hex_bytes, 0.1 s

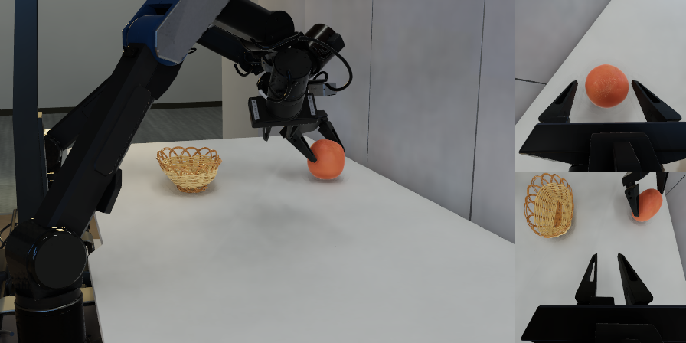R 35 226 1237, -8 67 74, 99 -5 16, 36. L 134 297 1426, 56 69 -45, -63 1 -78, 97. Camera 349, 0 23 97, 100 0 0

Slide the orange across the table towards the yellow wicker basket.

800800800800800800A257FB801826800800800000
